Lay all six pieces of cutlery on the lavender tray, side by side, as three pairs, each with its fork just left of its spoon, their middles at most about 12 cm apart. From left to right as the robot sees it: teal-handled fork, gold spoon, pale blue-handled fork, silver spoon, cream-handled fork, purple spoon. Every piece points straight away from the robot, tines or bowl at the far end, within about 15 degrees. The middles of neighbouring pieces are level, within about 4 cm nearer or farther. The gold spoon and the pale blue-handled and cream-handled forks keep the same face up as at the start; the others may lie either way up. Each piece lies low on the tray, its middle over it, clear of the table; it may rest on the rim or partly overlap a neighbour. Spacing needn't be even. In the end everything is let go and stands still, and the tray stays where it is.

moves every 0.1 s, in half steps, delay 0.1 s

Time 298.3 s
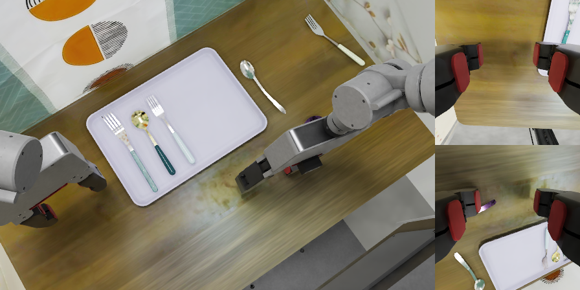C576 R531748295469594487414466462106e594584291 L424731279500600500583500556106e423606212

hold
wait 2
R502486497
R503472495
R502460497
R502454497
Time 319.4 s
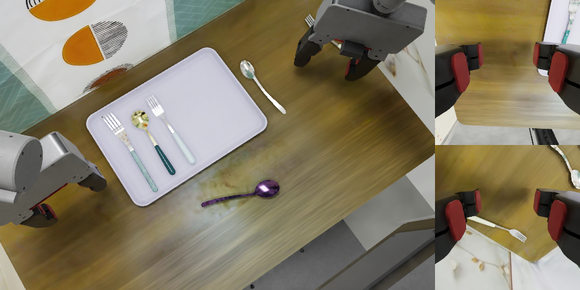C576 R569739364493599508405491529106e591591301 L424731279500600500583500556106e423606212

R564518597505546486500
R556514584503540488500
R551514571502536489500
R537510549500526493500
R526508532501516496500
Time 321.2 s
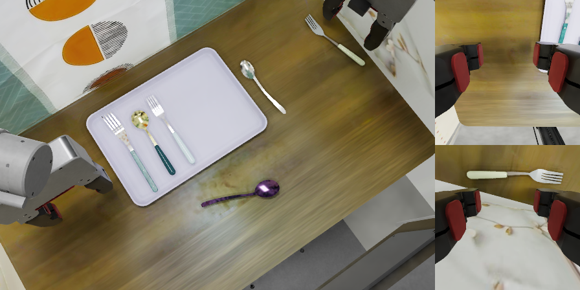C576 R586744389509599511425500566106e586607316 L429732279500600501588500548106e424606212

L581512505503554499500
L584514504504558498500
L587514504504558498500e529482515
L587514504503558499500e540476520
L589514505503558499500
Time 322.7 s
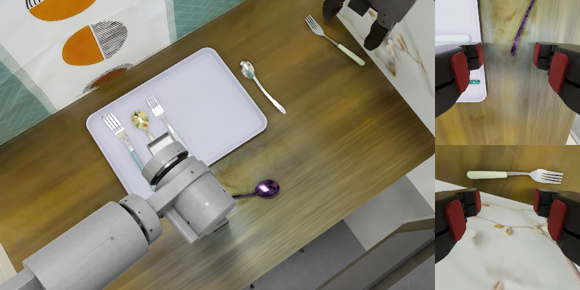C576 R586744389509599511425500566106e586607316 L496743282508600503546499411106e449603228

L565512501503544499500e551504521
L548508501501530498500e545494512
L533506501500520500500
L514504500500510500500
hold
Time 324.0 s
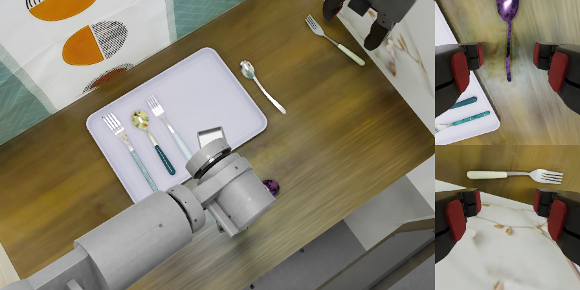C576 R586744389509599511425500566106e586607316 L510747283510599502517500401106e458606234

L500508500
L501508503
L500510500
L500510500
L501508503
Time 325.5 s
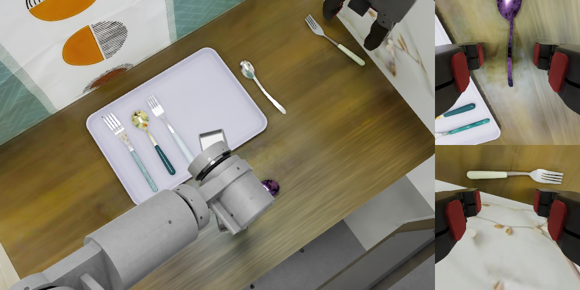C576 R586744389509599511425500566106e586607316 L510753284510599502517500401106e461607235

L500504500
hold
hold
hold
L500500500
hold
hold
L500500500
L500498500
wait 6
L500500500
hold
L495498497500502500485
L490494493500504500484
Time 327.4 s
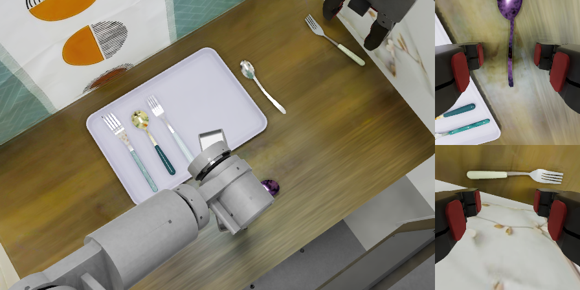C576 R586744389509599511425500566106e586607316 L510753284510599502517500401095e461607235

L493496495500502500484
L498500499500500500489
L500502500500500500491
L500502500500500500484
L500502500500500500513
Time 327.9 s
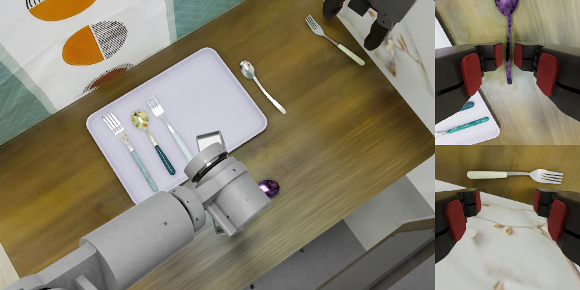C576 R586744389509599511425500566106e586607316 L509753283510599502516500401045e460607235

L500502500500500500487
L500504500500500500509
L500504500500500500491
L500504500500500500496
L500506500500500500510
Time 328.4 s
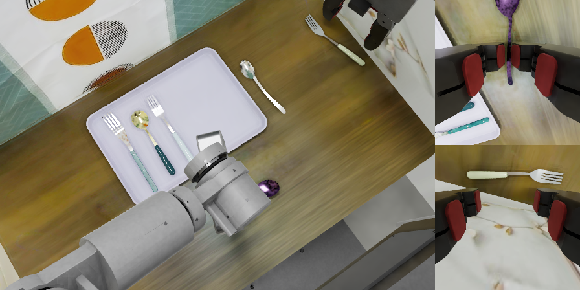C576 R586744389509599511425500566106e586607316 L509753283510599502516500401032e460607235

L500506500500500500495
L500506500500500500493
L500506500500500500505
L500506500500500500490
L500506500500500500490
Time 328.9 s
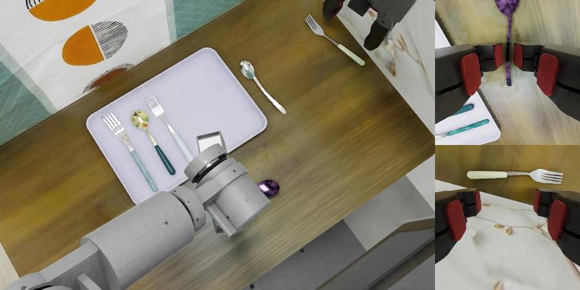C576 R586744389509599511425500566106e586607316 L509754283510599502515500401023e460608235

L500506500
L500504500
L500504500
L500504500
L500504500
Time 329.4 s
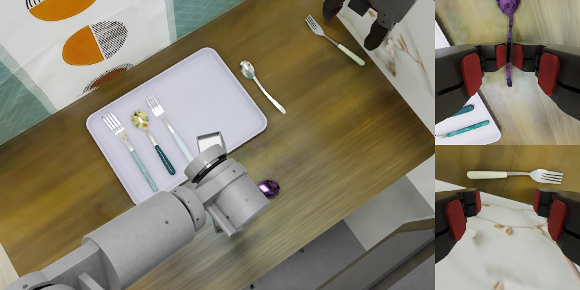C576 R586744389509599511425500566106e586607316 L509755283510599502515501401014e460608235

L500502500500500500487
L500502500500500500486
hold
hold
L500486500
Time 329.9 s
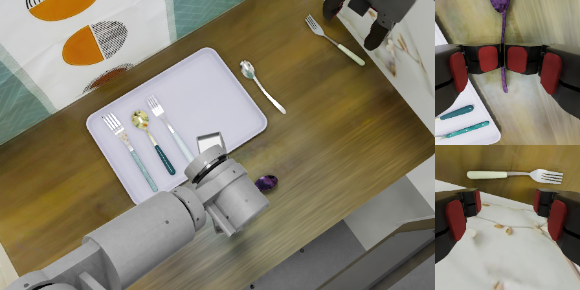C576 R586744389509599511425500566106e586607316 L509756283510599502515501401001e460608235

L500474500
L498460499
L500448500
L502446501
L502450501
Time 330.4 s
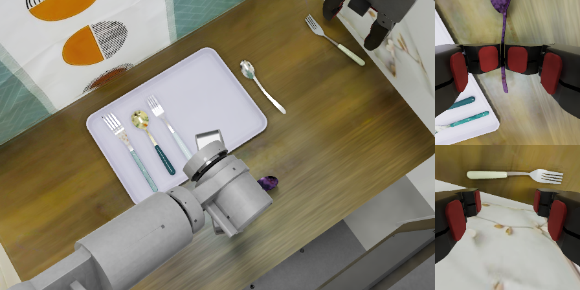C576 R586744389509599511425500566106e586607316 L508747282510600501516500401001e459605233

L500472500
L500492500e508490496
L500504500
hold
L500500500
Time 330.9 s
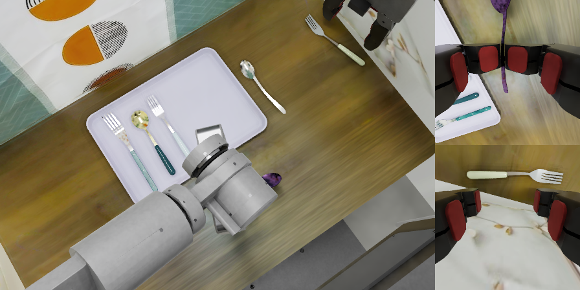C576 R586744389509599511425500566106e586607316 L509742282510599501516500401001e460602231

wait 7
L500498507499492497499
L499494516498484496499
L498492528496472495499
L498490538496462492499
L497492539495456489499
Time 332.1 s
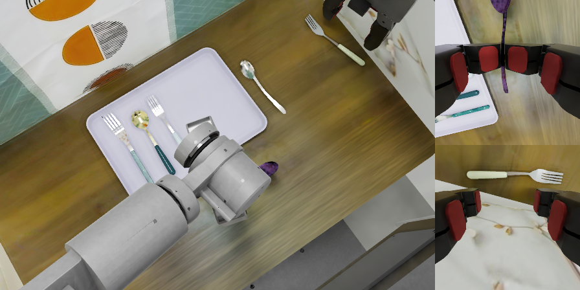C576 R586744389509599511425500566106e586607316 L509741287513599502530498405001e459603232

L498494542495454489499
L498496545495454489499e501510506
L497496547495454489499
L498498545495454489499
L498498542495456489499
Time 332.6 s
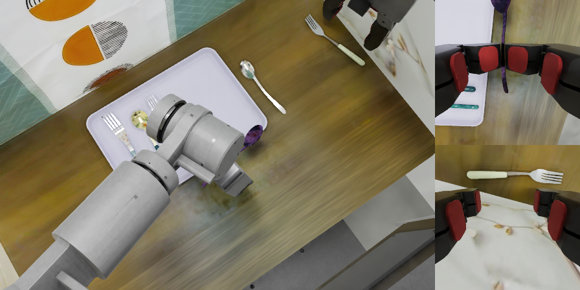C576 R586744389509599511425500566106e586607316 L508739299521598505566490425001e459606234

L498500542495454489499
L498500545495454489499
L500502546495454489499e486524507
L498504545495454489499e483524508
L498506545496454488499
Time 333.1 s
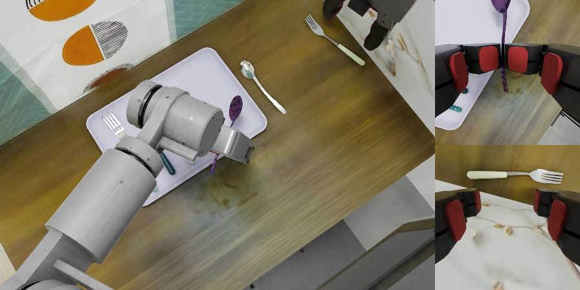C576 R586744389509599511425500566106e586607316 L507739311527596512589480460001e457611236

L498506545495454489499
L498508545495454489499
L498508545495456489499e493520507
L498510545495454489499e492524509
L498512542495454489499
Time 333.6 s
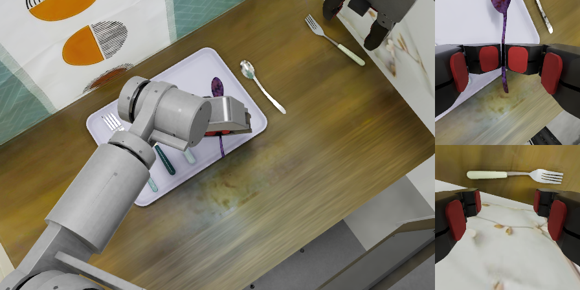C576 R586744389509599511425500566106e586607316 L507741323530593520595470501001e457615238

L498512545497454491499
L498514545495456489499
L498514545495458489499e500528510
L500516543495456489499e498530511
L497514532497468493499
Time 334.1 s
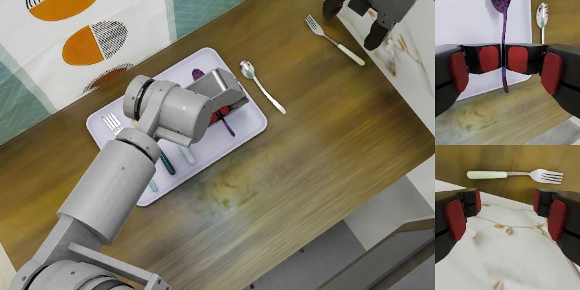C576 R586744389509599511425500566106e586607316 L506744335528592529583462541001e458620240

L498512521499480494499
L500518510499490497499
L501524503
L498522499
L500514500e483524503
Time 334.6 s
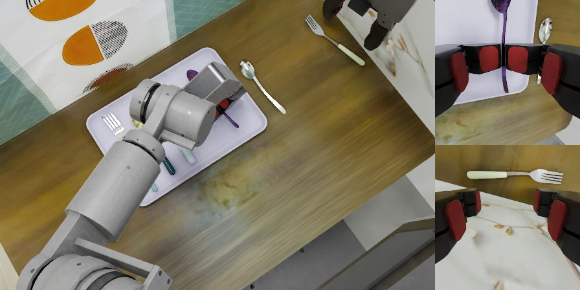C576 R586744389509599511425500566106e586607316 L506748339527591532576459551001e458624241

L500504500500500500537e482522502
L498500499500500500537
L500492500500500500540
L502486501
L500476500500500500518
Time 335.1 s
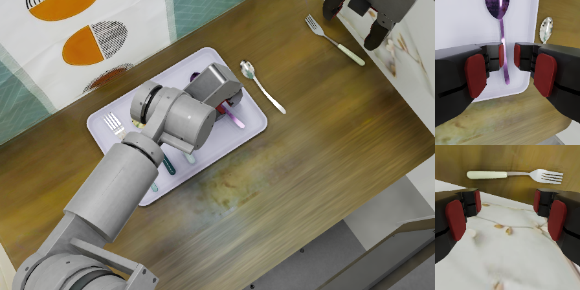C576 R586744389509599511425500566106e586607316 L506749339527591532576459551037e456626241

L500466500500500500523
L499460502500500500525
L500458500500500500534
L500464500500500500524
L500472500500500500516
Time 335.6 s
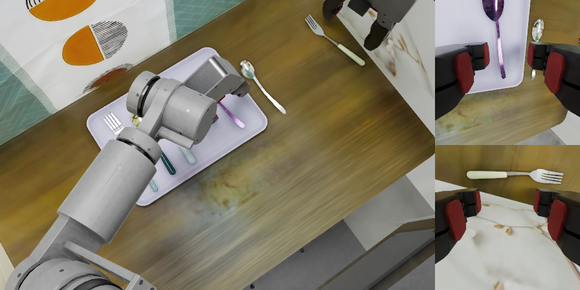C576 R586744389509599511425500566106e586607316 L506740338527591531576460551089e456622240

L488484482499504502513
L478494465497510505508
L455494442496518509500
L440496418494524513500
L432492408494526513500
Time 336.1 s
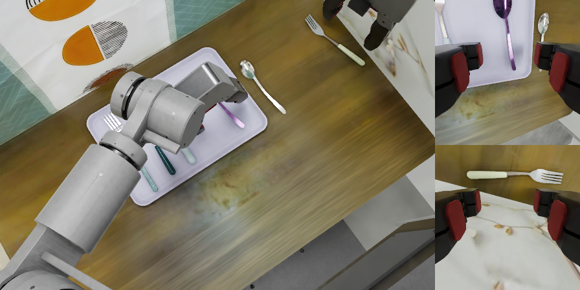C576 R586744389509599511425500566106e586607316 L499737329525593527582465544106e451616236

L430492404493528514500
L430494404494528515500
L429494401494530515500
L428492403493528514500
L428492403493528514500e482450452
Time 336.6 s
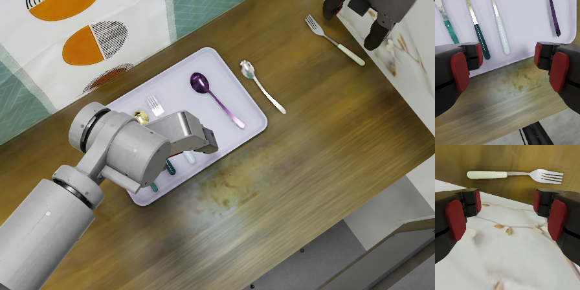C576 R586744389509599511425500566106e586607316 L481736303518597514595479523106e440606225

L428494403493530514500e489446449
L429492401493528514500
L429492401494528513500
L427494402494528515500
L437494416495524514500e492464451
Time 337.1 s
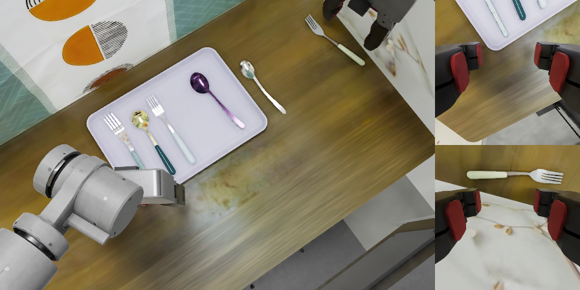C576 R586744389509599511425500566106e586607316 L463734277508600504600492497106e434596213

L447494428495522511500
L462496450497516508500
L474498463497510505500
L487498484
L498500496e508492496
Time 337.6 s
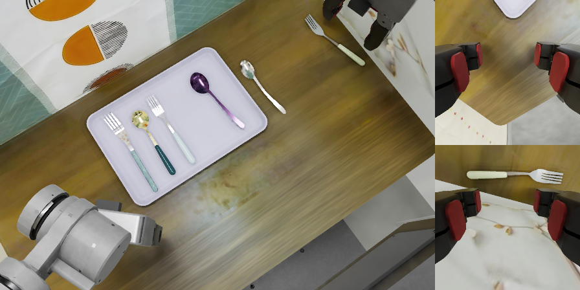C576 R586744389509599511425500566106e586607316 L452734262500600500598500482106e432591204

Le507492497
hold
hold
hold
R490504508
R483508515500498500500
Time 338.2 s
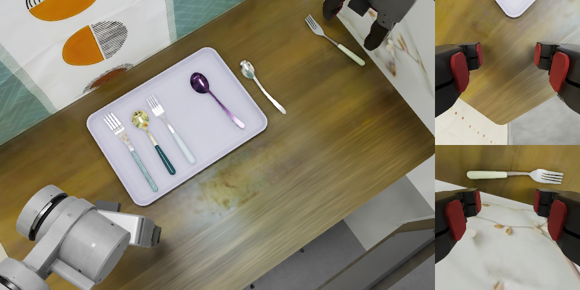C576 R586744389509599511425500566106e586608317 L452733262500600500598500482106e433590204

R480512515
R481514514499498502500
R480512515
R487508513
R494516505
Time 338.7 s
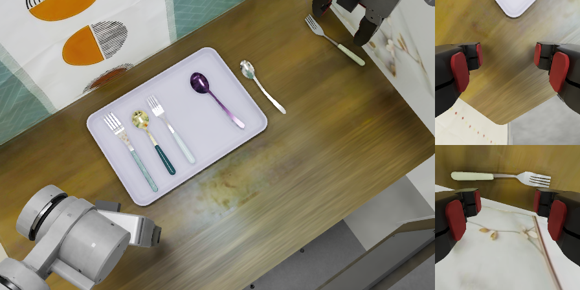C576 R580747393508599511423499564106e585612320 L452733262500600500598500482106e433590204

R500524500
R501518498
R499512502e492514497
R500514500e491516499
R498514499
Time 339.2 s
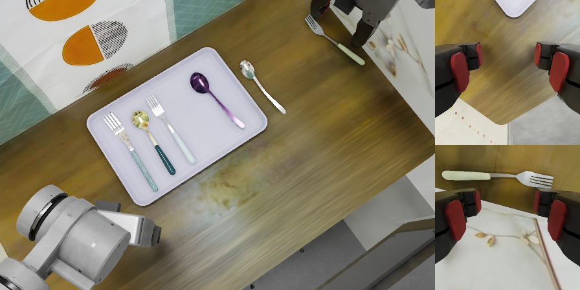C576 R581751394508599511424499565106e584615321 L452733262500600500598500482106e433590204

R498508499
R498504496
R493502493
R491500492
R490500490
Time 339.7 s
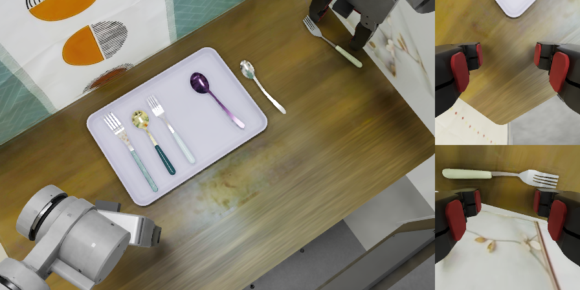C576 R580753392509599511424500565106e583617320 L452733262500600500598500482106e433590204

R493500493500496500500
R493498495500492500500
R490498493499486502500
R488500489499482502500
R486500488499476502500
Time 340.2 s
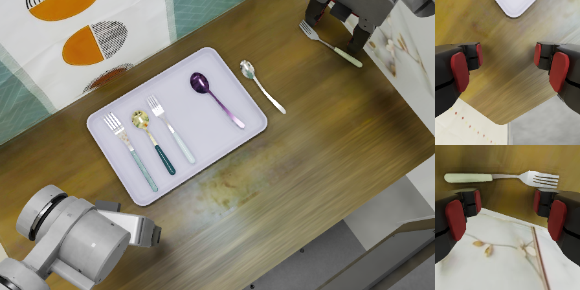C576 R578753390507599511419500559106e583615319 L452733262500600500598500482106e433590204

R481500485497470501500
R482500483497470501500
R484500482499470502500
R486500481499470502500
R483500479499470502500
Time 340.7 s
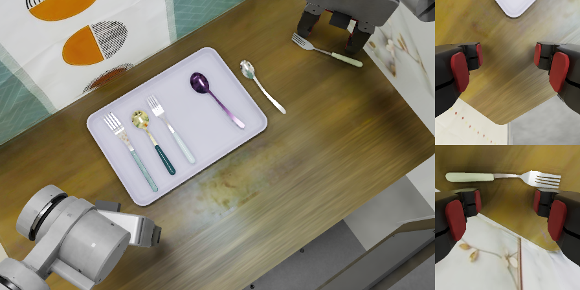C576 R573753386503599510406500535106e583612316 L452733262500600500598500482106e433590204

R486500478498470499500
R489500478498468499500
R489500478497468501500
R490500476497470501500
R492500476499470502500
